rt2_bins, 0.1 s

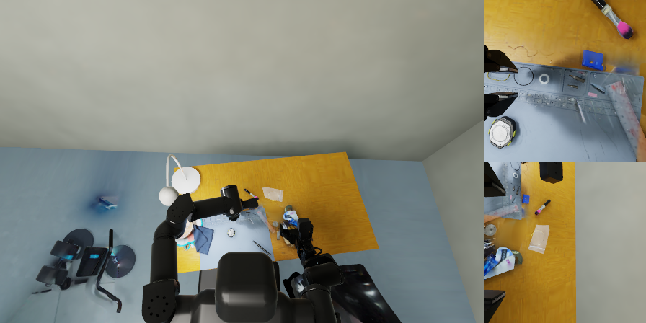R 353 -233 237, 78 11 -62, 14 -99 -1, 107. L 421 54 47, 1 1 -100, -96 -26 -1, 25. Camera 75 17 1391, 45 -1 -89, 2 -100 2

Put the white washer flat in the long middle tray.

0 128 128 128 128 128 128 0 121 143 137 128 128 123 185
